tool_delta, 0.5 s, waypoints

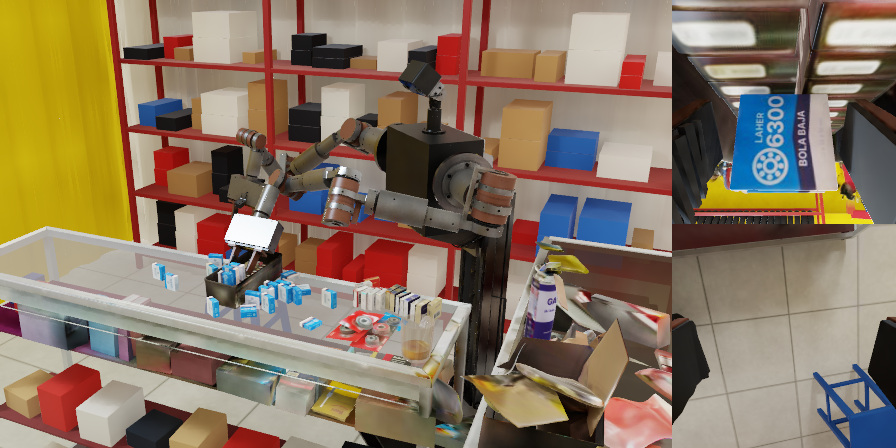R -331 787 2207, -23 97 -10, -84 -14 52, 72. L -262 731 1658, -31 71 -63, 90 0 -44, 51. Camera 801, 0 34 94, 100 0 0

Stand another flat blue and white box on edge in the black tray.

R502501499500500500500 L474503475498502501498
